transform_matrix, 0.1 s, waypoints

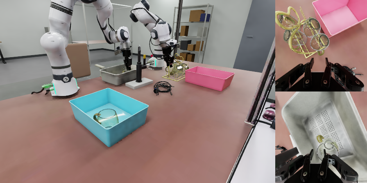R 55 12 100, 25 -7 -97, -92 30 -26, 43. L 334 236 142, 15 24 -96, 89 -46 2, 46. Camera 990 -823 429, -64 65 -40, 71 70 1
right matrix: -0.309 -0.919 0.246 0.055 -0.951 0.301 -0.072 0.012 -0.008 -0.256 -0.967 0.100; gripper: 0.043
left matrix: 0.440 0.886 0.147 0.334 0.852 -0.464 0.244 0.236 0.284 0.017 -0.959 0.142; gripper: 0.046

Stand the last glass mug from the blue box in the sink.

right matrix: -0.403 -0.887 0.226 0.056 -0.915 0.387 -0.112 -0.001 0.012 -0.252 -0.968 0.144; gripper: 0.044
left matrix: 0.442 0.885 0.146 0.334 0.849 -0.466 0.251 0.236 0.291 0.013 -0.957 0.141
